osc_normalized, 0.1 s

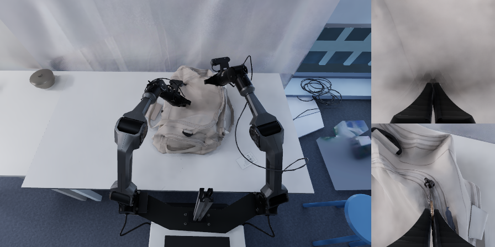R 538 -90 194, 53 26 -81, 31 -94 -10, 1. L 457 67 103, 18 -52 -84, -48 -79 38, 0. Camera -148 43 945, 51 1 -86, 1 -100 -1

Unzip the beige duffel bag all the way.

[-0.064, -0.022, -0.008, -0.041, 0.027, 0.037, 1.00, 0.000, 0.000, 0.000, 0.000, 0.000, 0.000, 1.00]
